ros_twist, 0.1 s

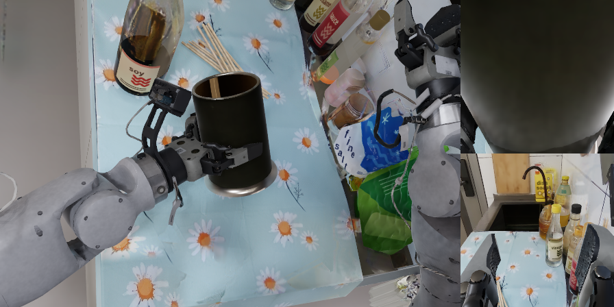R 502 -266 379, 98 0 17, 0 -100 0, 71. L 423 -69 138, 44 -90 3, -65 -30 70, 113. Camera 151 200 698, 36 -39 -85, -15 -92 35

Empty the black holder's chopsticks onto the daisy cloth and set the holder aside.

right_twist: {linear: {x: 0.000, y: 0.000, z: 0.000}, angular: {x: 0.00, y: 0.00, z: 0.00}}
right_gripper: {position: 0.070}
left_twist: {linear: {x: -0.085, y: 0.169, z: -0.033}, angular: {x: 0.55, y: -1.30, z: -0.17}}
left_gripper: {position: 0.072}
